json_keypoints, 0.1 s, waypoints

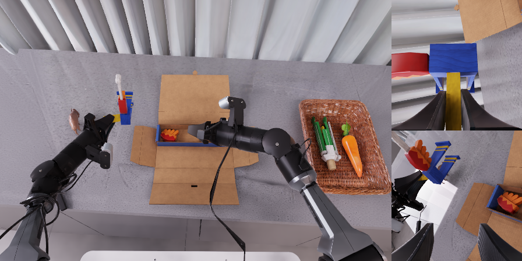R 351 -9 233, 40 81 -44, 42 -59 -69, 39. L 406 240 181, 87 -44 -22, -17 15 -97, 12. Camera -3 -10 854, 49 0 -87, 1 -100 0
{"right": {"points": [303.2, -106.0, 285.3, 338.5, 8.1, 253.3, 363.5, -26.7, 212.0]}, "left": {"points": [301.4, 292.7, 207.4, 403.2, 242.3, 165.7, 408.6, 237.6, 196.6]}}

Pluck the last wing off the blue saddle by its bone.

{"right": {"points": [313.0, -68.0, 298.8, 348.0, 47.9, 273.3, 365.8, 16.2, 225.1]}, "left": {"points": [302.9, 293.6, 215.2, 410.1, 246.2, 187.8, 407.6, 235.1, 204.3]}}
